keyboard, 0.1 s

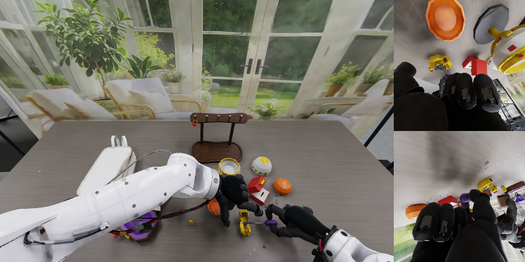R 225 571 192, -74 67 2, -4 0 -100, 14, tips -12 -138 204, -2 -152 194, -10 -118 108, 4 -115 107, 15 -113 96. L 124 548 218, 9 96 -27, 96 -2 27, 76, tips -49 113 199, -30 201 196, -8 128 111, 4 125 96, 20 119 86. Camera 616, 0 68 73, 100 0 0

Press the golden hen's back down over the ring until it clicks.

R> x14 L> d2 f2 s2 i1 e1 j1 z2
